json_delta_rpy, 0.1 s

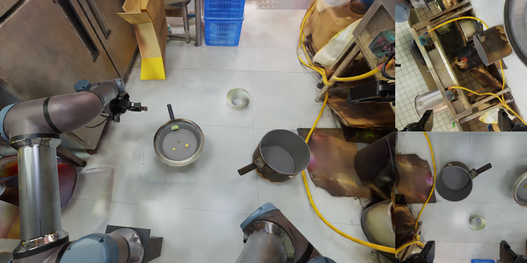R 371 -349 874, 48 -2 -88, 1 100 -2, 87. L 643 358 430, 2 -100 3, 43 -2 -90, 88. Camera 83 -3 1209, 48 7 -87, 8 -100 -4

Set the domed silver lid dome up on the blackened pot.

{"left": {"position": {"x": 1.2, "y": 0.1, "z": -3.3}, "rotation": {"roll": -0.1, "pitch": -0.1, "yaw": 0.2}}}
